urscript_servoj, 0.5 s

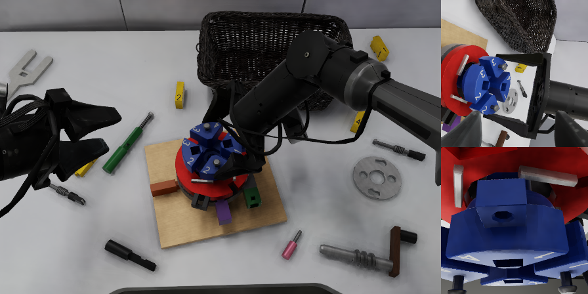R joints 31 113 -85 39 60 93, 313 7 132, -12 59 -80, -98 -19 0, 93. L joints 0 60 -40 -66 49 3, 267 149 256, 53 -69 -50, 28 -41 87, 46. Camera -9 9 698, 50 -1 -87, -1 -100 1
servoj([0.5459, 1.9690, -1.4766, 0.6833, 1.0516, 1.6148]) # right
rq_move(16) # right
servoj([-0.0015, 1.0501, -0.7021, -1.1485, 0.8627, 0.0548]) # left
rq_move(136) # left

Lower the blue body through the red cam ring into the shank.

servoj([0.5452, 1.9685, -1.4598, 0.6899, 1.0337, 1.6060]) # right
rq_move(120) # right
rq_move(135) # left
